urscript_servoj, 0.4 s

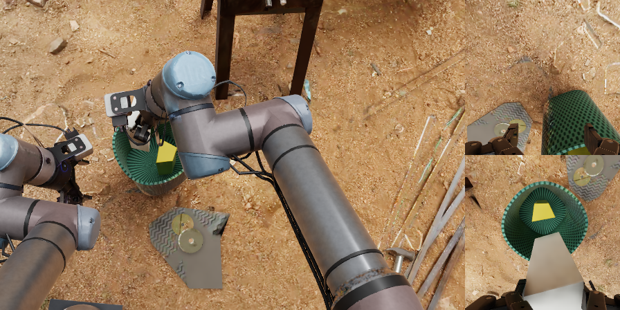R joints 112 -76 104 -130 -71 -52, 473 175 415, 8 38 -92, -97 22 1, 60. L joints 87 -94 144 -147 -106 74, 350 299 282, 9 -29 -95, 97 23 2, 79. Camera 152 16 1307, 28 -5 -96, 9 -99 8
servoj([1.9579, -1.3336, 1.8093, -2.2707, -1.2445, -0.9022]) # right
rq_move(81) # right
servoj([1.5173, -1.6404, 2.5195, -2.5605, -1.8551, 1.2868]) # left
rq_move(26) # left

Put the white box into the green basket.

servoj([1.9758, -1.3139, 1.7945, -2.2800, -1.2447, -0.8845]) # right
rq_move(196) # right
rq_move(27) # left
